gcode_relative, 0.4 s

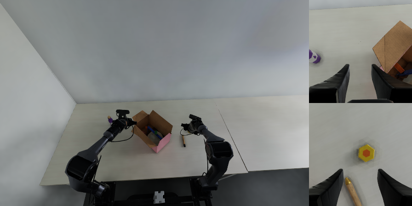R 379 -311 79, 30 -9 -95, -44 -90 -5, 55. L 411 181 194, 62 -5 -78, -9 -100 -1, 36. Camera -76 10 987, 64 -4 -77, -4 -100 2

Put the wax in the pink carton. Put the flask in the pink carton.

T1 G91 G1 X10.7 Y-9.2 Z-13.1 A0.1 B2.9 C-4.9 S55.8
T2 G91 G1 X18.0 Y51.8 Z-13.4 A0.0 B-1.3 C10.2 S35.6
